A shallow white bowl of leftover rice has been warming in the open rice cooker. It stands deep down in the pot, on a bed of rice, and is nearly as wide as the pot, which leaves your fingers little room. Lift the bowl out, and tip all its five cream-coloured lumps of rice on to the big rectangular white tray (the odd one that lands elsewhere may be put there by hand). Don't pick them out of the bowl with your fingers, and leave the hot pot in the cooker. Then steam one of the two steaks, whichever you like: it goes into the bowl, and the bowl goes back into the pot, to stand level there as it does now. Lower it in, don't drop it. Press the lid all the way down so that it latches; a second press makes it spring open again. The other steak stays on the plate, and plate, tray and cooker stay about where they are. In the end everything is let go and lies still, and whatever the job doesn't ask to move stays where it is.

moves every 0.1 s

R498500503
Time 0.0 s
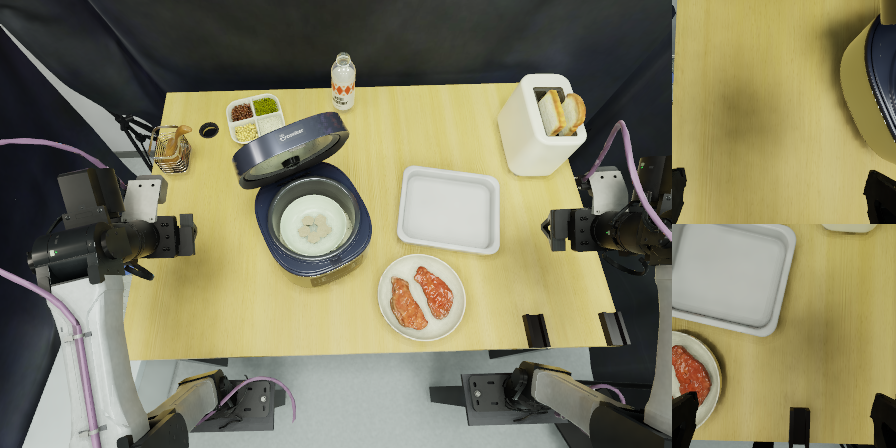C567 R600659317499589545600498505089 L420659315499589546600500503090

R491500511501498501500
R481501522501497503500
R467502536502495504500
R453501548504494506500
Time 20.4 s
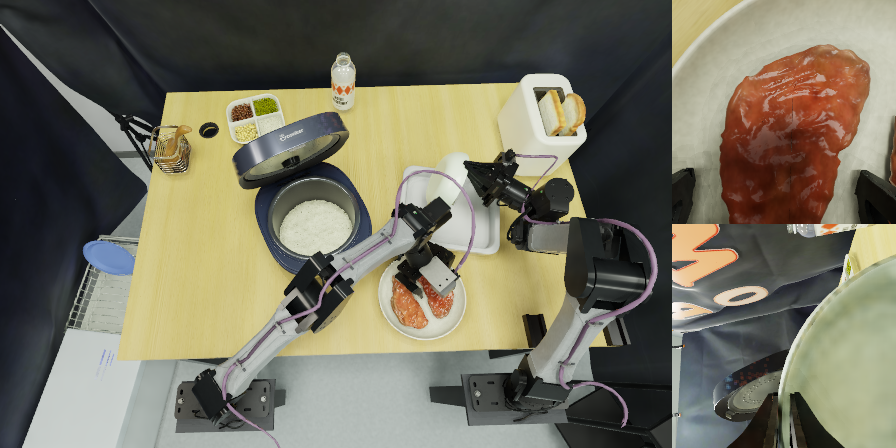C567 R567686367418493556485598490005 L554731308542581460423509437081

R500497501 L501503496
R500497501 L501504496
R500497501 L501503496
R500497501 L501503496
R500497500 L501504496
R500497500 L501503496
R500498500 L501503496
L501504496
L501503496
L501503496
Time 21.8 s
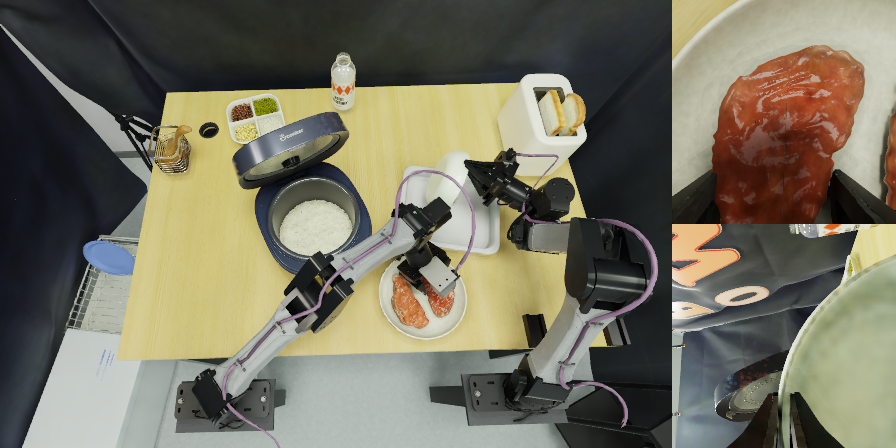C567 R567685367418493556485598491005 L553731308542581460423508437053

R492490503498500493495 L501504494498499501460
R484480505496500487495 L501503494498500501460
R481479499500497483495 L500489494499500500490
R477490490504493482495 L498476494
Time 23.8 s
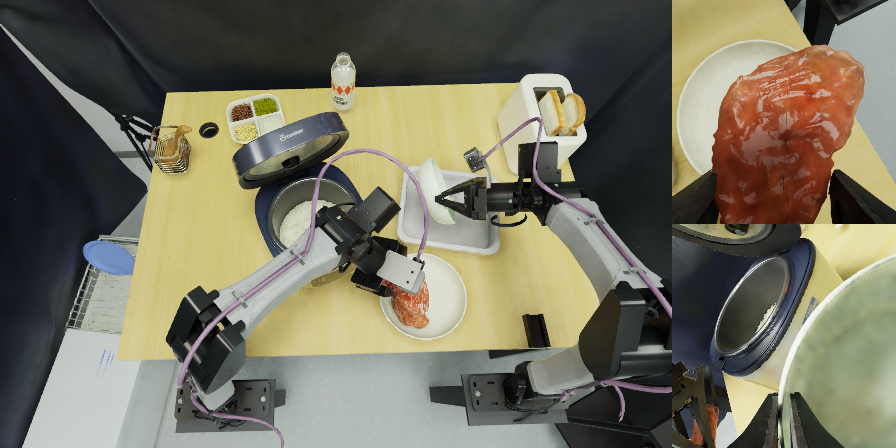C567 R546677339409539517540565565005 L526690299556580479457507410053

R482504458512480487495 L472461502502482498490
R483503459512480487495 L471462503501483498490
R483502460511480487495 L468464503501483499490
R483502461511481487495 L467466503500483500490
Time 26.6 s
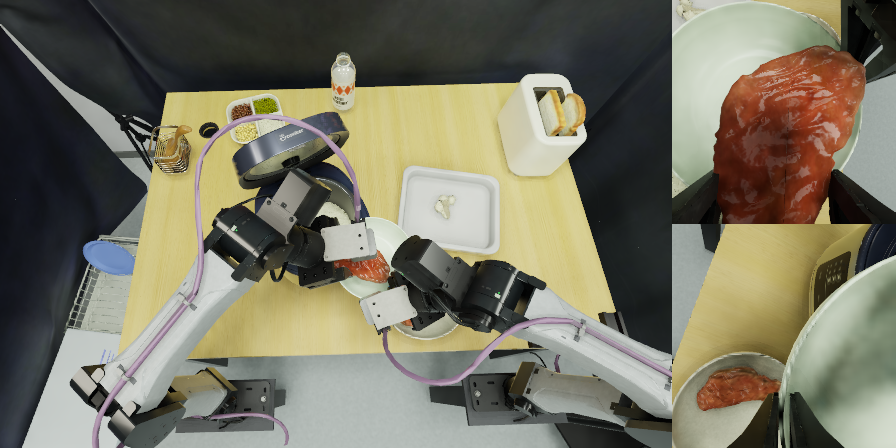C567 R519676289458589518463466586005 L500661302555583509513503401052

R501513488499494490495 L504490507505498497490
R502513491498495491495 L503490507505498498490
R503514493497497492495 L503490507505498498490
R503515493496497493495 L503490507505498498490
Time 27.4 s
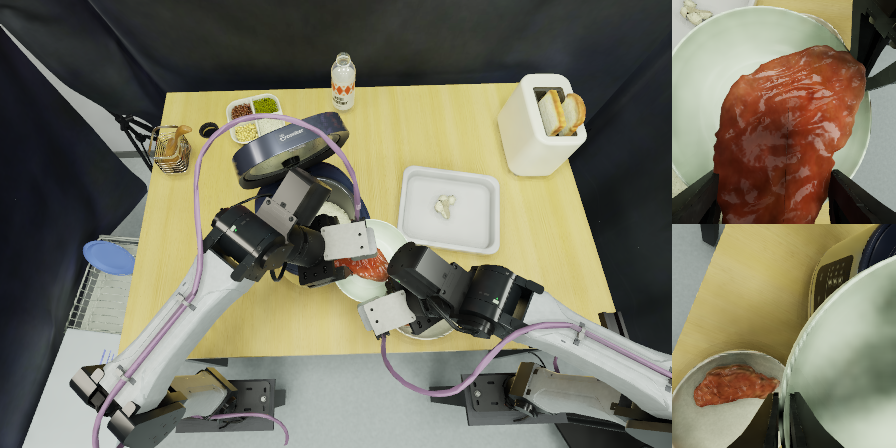C567 R519676288459589519461464585005 L500660302554583510513504401052

R503515492495497493495 L503492505504498498490
R503515492495497493495 L503492505504499498490
R502512492496497494495 L503492505504499498490
R502508494497498496495 L503492505504499498490
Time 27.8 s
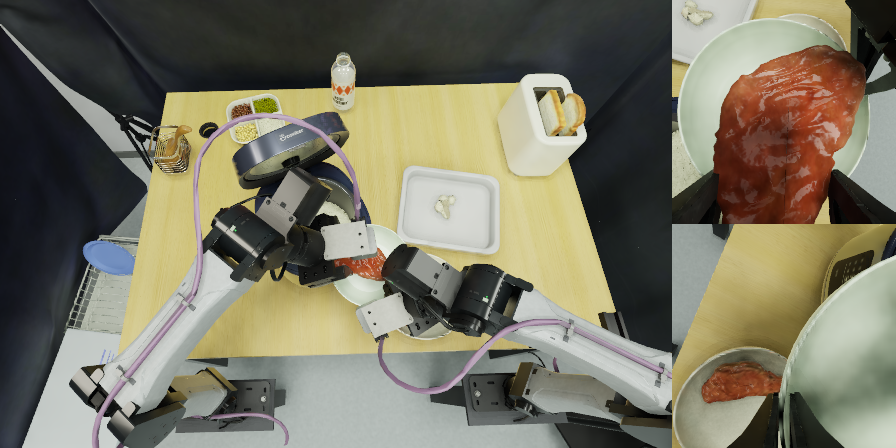C567 R519679287464592516457468585005 L500660302555583511513504401052

R502503496 L503493505504499498490
R501501498 L503494505504499498490
L503494505504499498490
L503494505504499498490
L503494504504499498490
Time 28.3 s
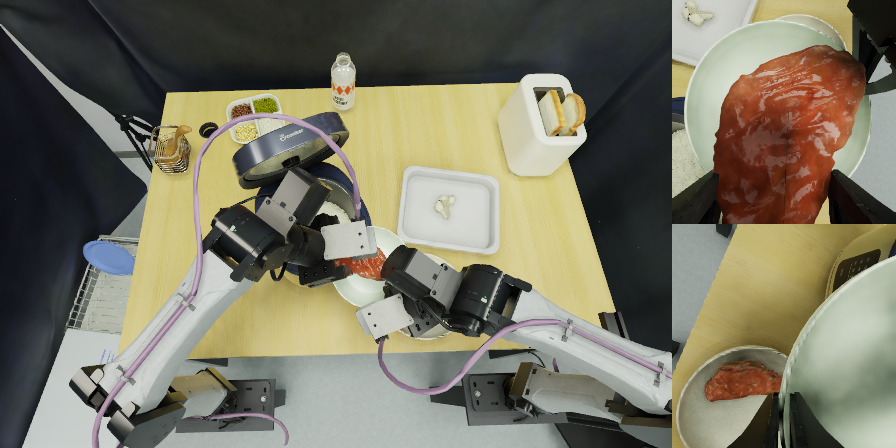C567 R520679287465592516457469585005 L500660303555583511513504401052

L503494505504499498490
L502494504503499498490
L502495503503499498490
L502495503503499498490
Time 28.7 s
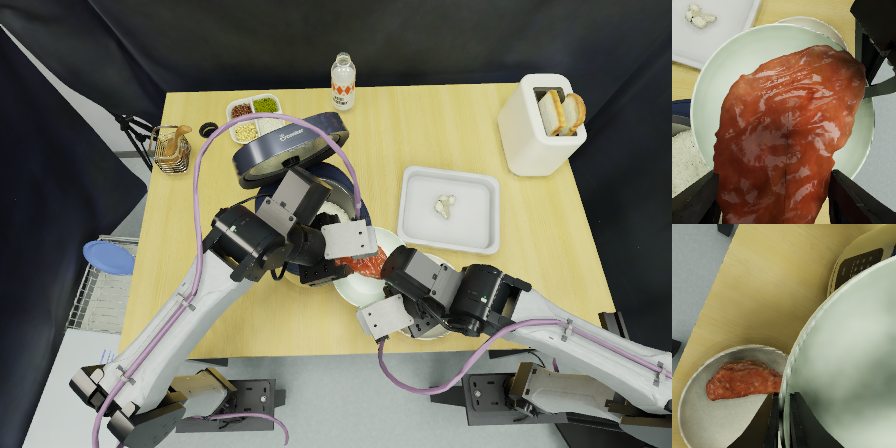C567 R520680287465592516457469585005 L500659303555583512514505401052

L502495502503499499490
L501495502
L501496502
L501495502
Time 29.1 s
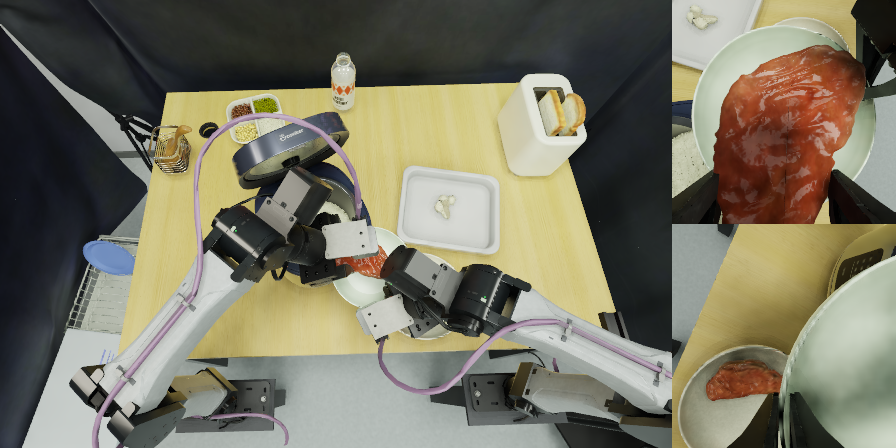C567 R520680287465592516457469585005 L501659303555583512514506401051

L501495502
L501495502
L501495502
L501495502
L501495502
L506507503
L510519503
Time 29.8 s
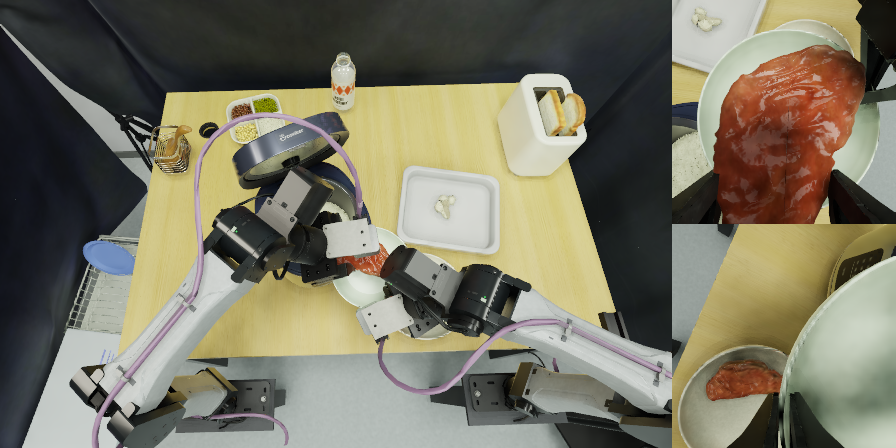C567 R520680287465592516457469585005 L502660304555582514514507401051

L518527503
L522529503
L522525505
L519529506
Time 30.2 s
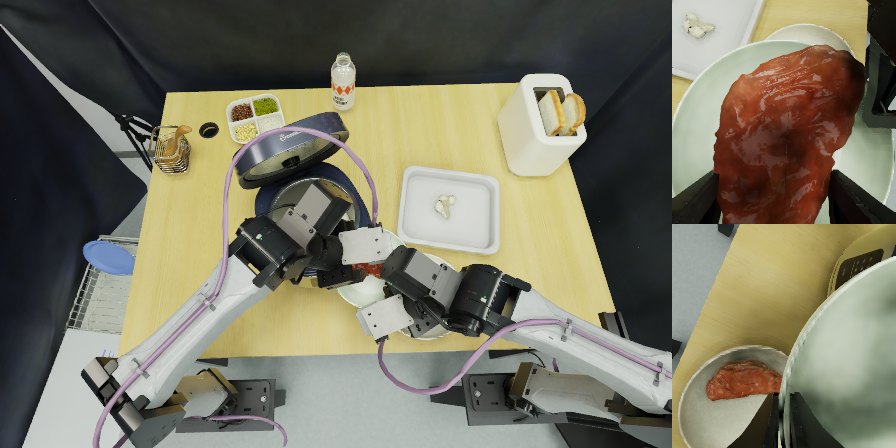C567 R520680287465592515457470585005 L508667304556582514513508401051

L512534506
L507535505
L505525504
L503515504
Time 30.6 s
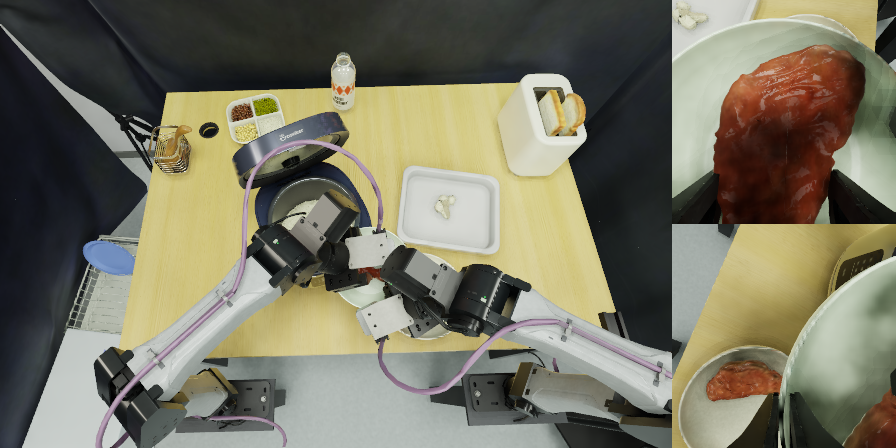C567 R520680287465592515457470585005 L510675304555582514514507401051

L503507503500499499514
L501507502499500500514
L499509500499500501512
L498510499
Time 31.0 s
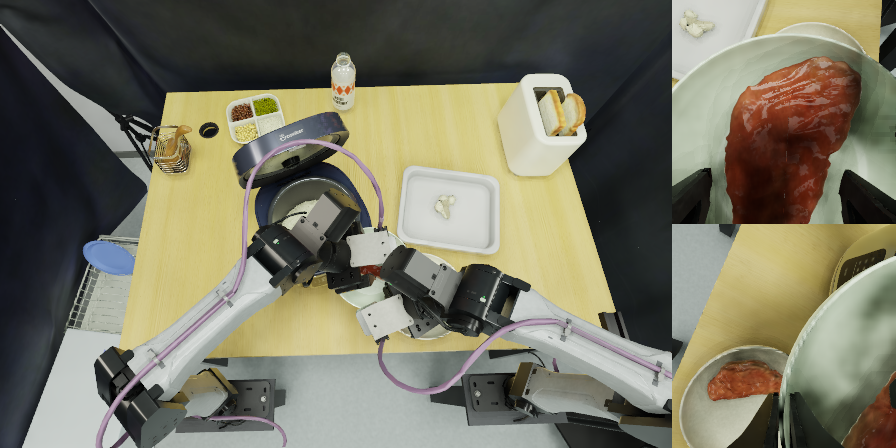C567 R520680286465593515456470585005 L511674306557581516515509401064

L498510498
L498510498
L495497498498500502500
L492484497498500502500
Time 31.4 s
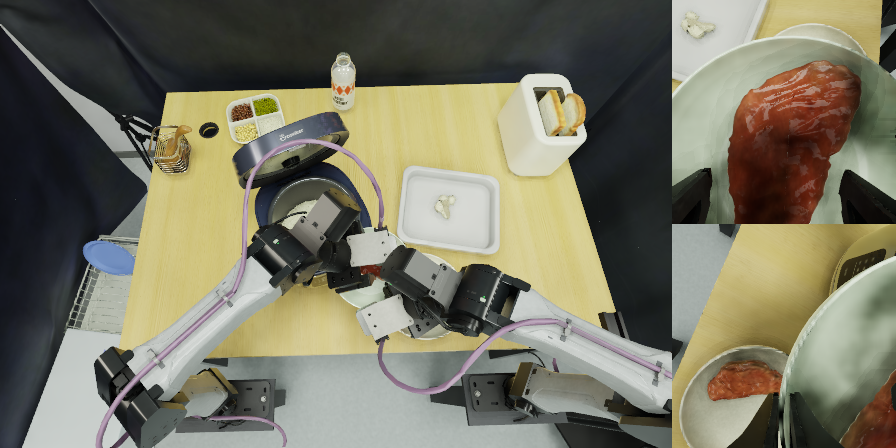C567 R520680286465593515456470585005 L511673306557580516515509402064

L489472497498500502500
L488467496497500502500
L477477493496501502500
L467487491495501501500
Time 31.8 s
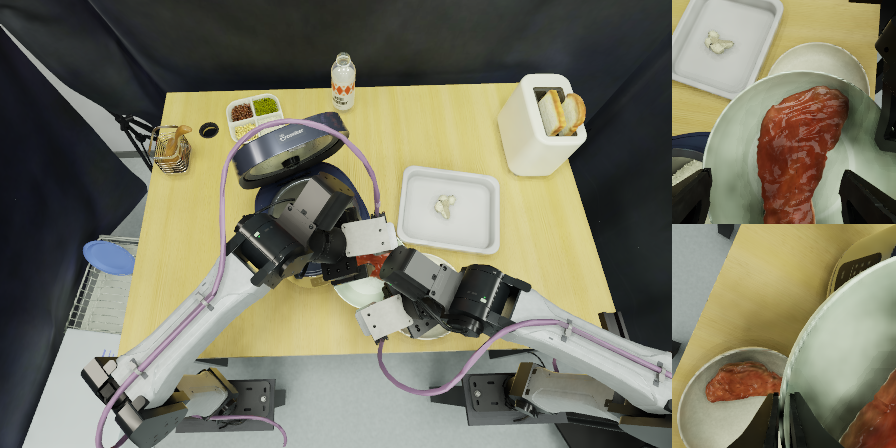C567 R519679286465592515456469585005 L509661307559578519517512402064

R502502501 L460494487495503497500
R502502501 L456493483497504494500
R502501501 L455496481498506492500
R502501501 L459499481498507492500
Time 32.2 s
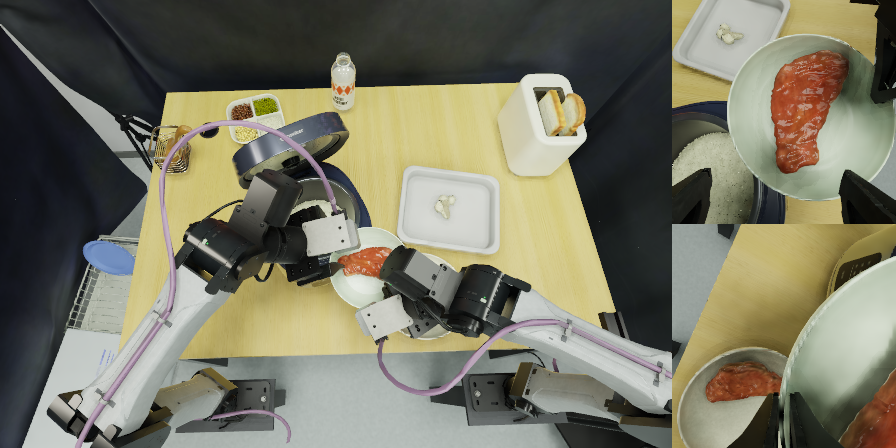C567 R519679286465592515456469585005 L494657306563575521520511403064

R490499508497505501495 L462502485497508491500
R479497515495510501495 L463503486497508491500
R469495522493514502495 L463503489497504491494
R466494524492517503495 L464502489498500491494
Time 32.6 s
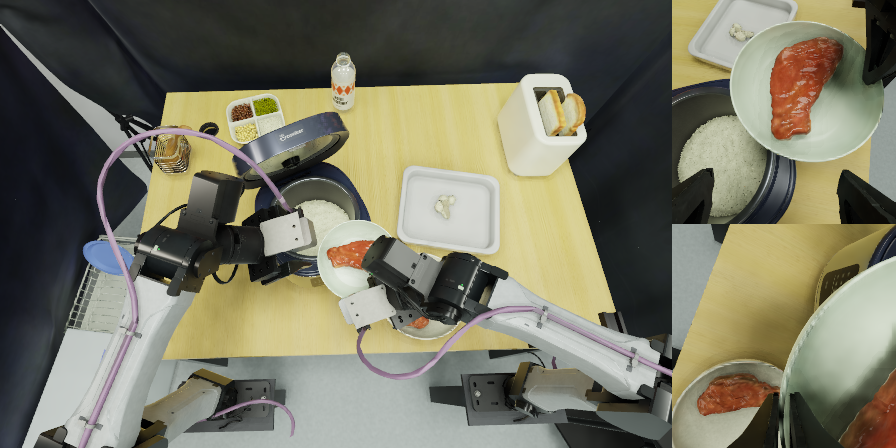C567 R511678291465592514462472588005 L480656307568569524523510403060

R469494523492518504495 L466502492498495491488
R471493522493519503495 L467502496498492492491
R471494522493520503495 L468503500497490492487
R471494523493520502495 L468504504497489492491
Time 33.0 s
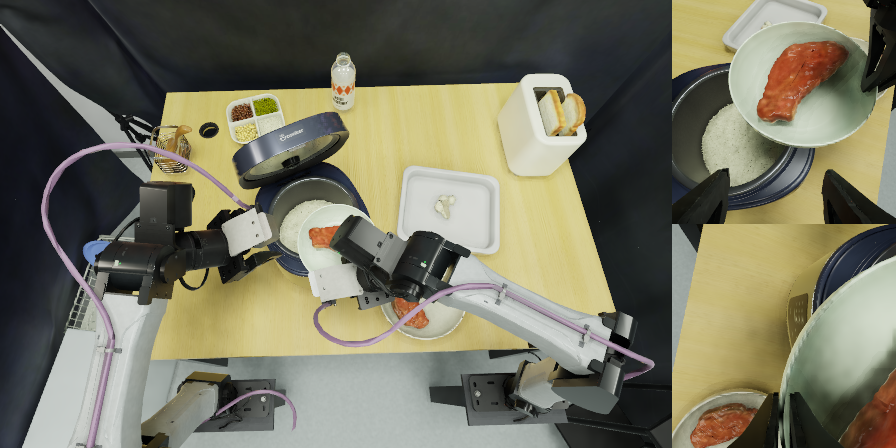C567 R499675297463592515477476594005 L467655309568564535538510408044

R472496524493520502495 L468505505497489492487
R473497524494521502495 L469504506498489491491
R474499524494522502495 L469503507499489491487
R474500525493523502495 L470502508500488491491
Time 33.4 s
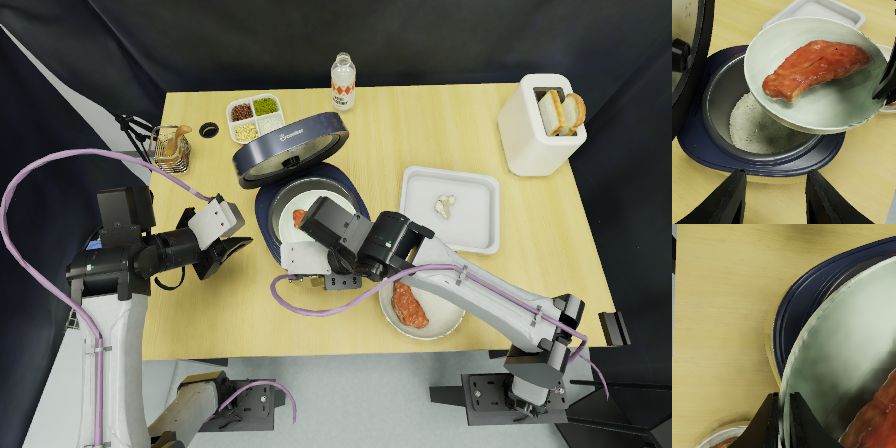C567 R487673304461591516495481598005 L454655314564561547554507416027

R475504527493525503495 L470501509501488491487
R478508528492527504495 L470501510501488491491
R484514526491528504495 L470500511500487491488
R487517527491529506495 L470501512500487490492
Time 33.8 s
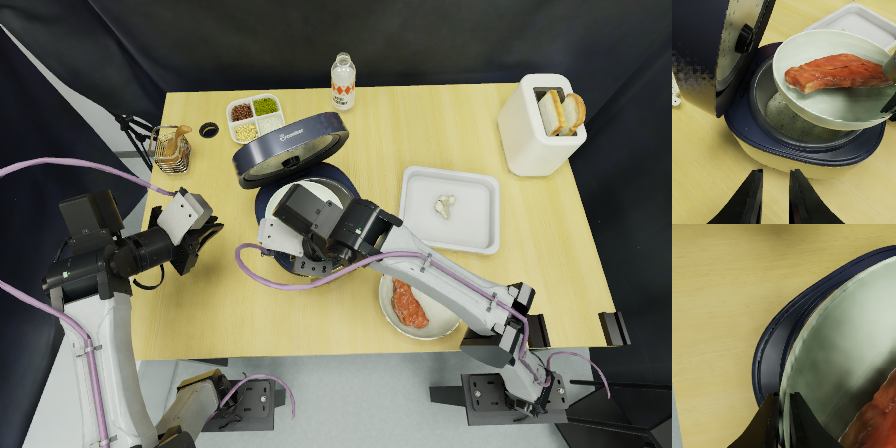C567 R477674310459589517514487598005 L443654317558557558567507426013

R491518526491528506495 L471503513499487490487
R492515527493526507495 L474505513499489490491
R490511526495522508495 L479506511498491491500
R492505521498516507495 L489506506498495492500
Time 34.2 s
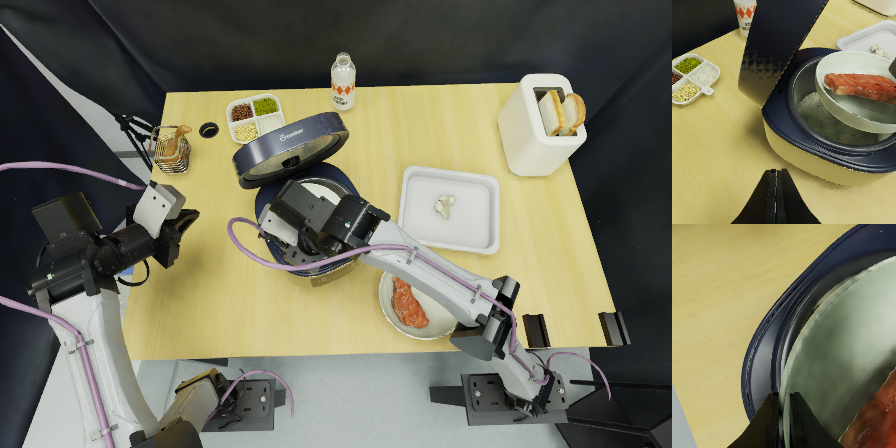C567 R474680315459589518538498593005 L432654322551553567578504437000

R491505519497515507495 L497506502498498494500
R492507518496515507495 L502506499498501494500
R492510518495515506495 L503507498498501495500
R493511518495514506495 L503507498498501495500
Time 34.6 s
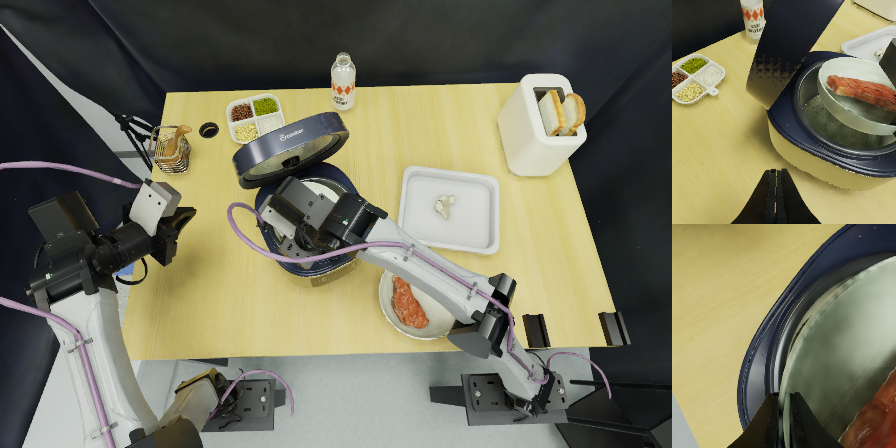C567 R472681318457588520548504588005 L432653323551552569579504439000

R493510517495514506495 L503508498498501495500
R493508516494514507495 L503507497498501495500
R494508515493514507495 L503507497498502495500
R495510515493514506495 L503506497498502495500
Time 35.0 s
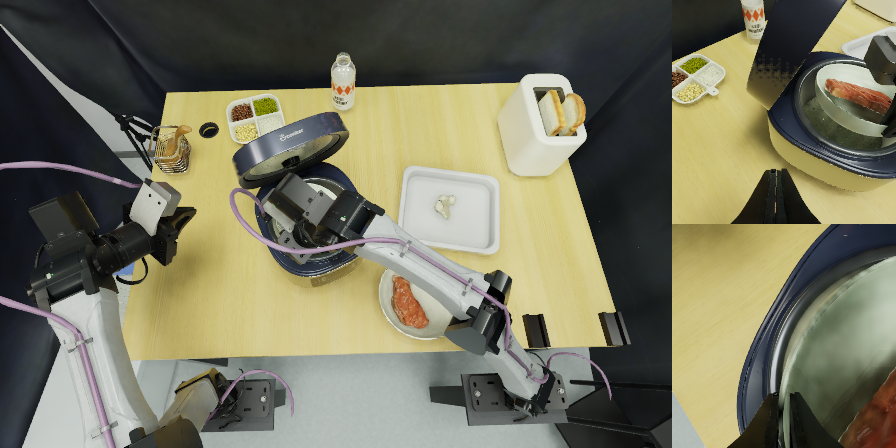C567 R471682320455587520557512581005 L432654323551552569579503439000

R496509513495511504495 L503507497498502496500
R497507510497507503495 L503507497498501496500
R497504508499505502495 L503507497498501496500
R498502508500504502495 L503507497498501496500
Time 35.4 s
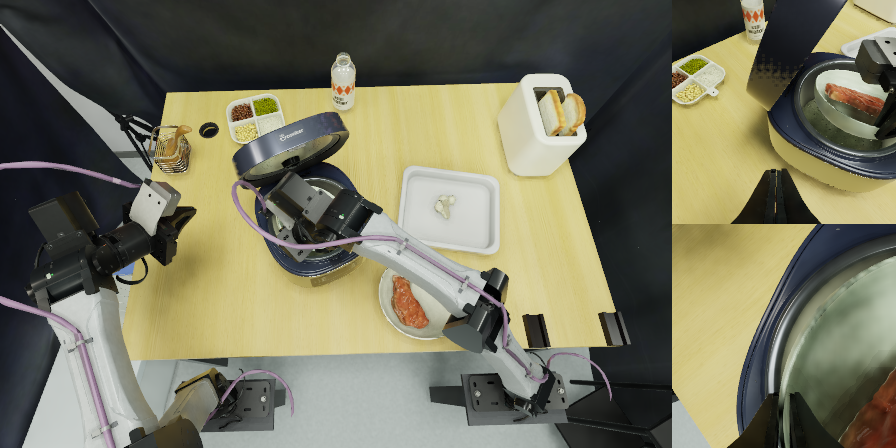C567 R470684321455587519561515577005 L432653323551552569579503439000

R498502509500503502495 L503507496498502496500
R499502509501503502495 L503507496498502496500
R499502508501503501495 L503506497498501496500
R499502508501503501495 L503505497498501497500
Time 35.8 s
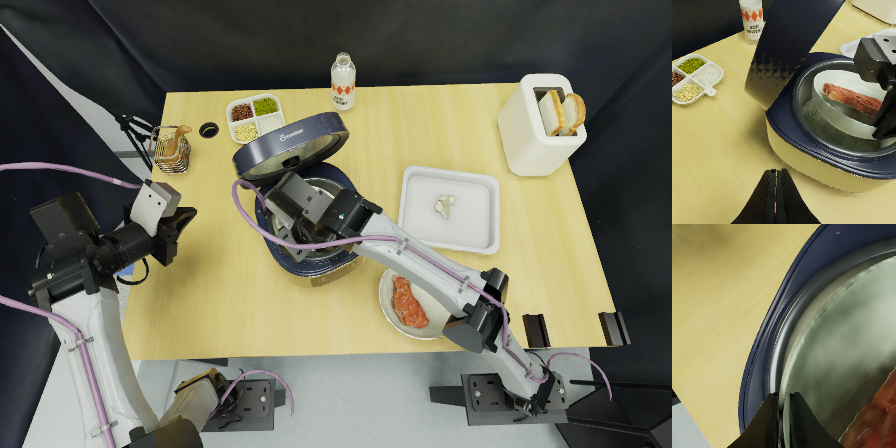C567 R470684321454587519562516577005 L432654323552552568579502439000

R500503508 L502505497498501497500
R500503508 L502504497498501497500
R500503508 L502504497498501497500
R500503507 L502504497499501497500
R500503508 L502504497499501497500
R500503508 L502504497498501497500
R500503508 L502504497499501497500
R500503507 L502504497499501497500
R500503508 L502504497499501497500
R500503507 L502503497499501498500
R500503507 L502503497
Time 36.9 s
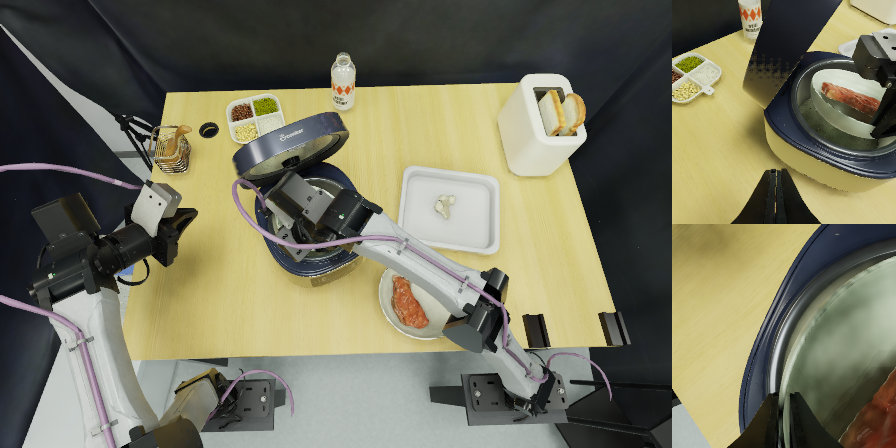C567 R470684321454587519562516577005 L432655323552551568579501439000

R500503506 L502502498
R500503506 L502502498
R500503506 L502502498
R500503506 L502502498
R500503506 L502502498
R500504506 L502502498
R500504504 L502502498
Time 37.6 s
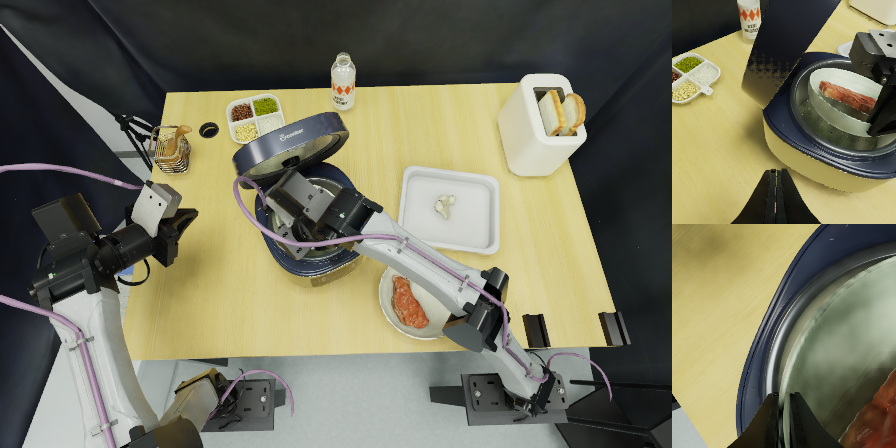C567 R470684322453586520563517576005 L432655322553551568579501438000

R500504502 L501502498
R500503501 L501501498
R500503500
R501503500
